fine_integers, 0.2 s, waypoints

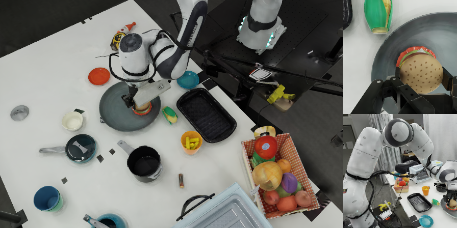R 599 -116 53, -1 -2 -100, 99 -13 -1, 67. Camera 957 402 1023, -36 -35 -86, -70 71 0
59945,-11613,5279,23556,20692,-248,6745

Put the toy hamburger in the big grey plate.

60084,-10955,5228,23969,20359,-90,2763
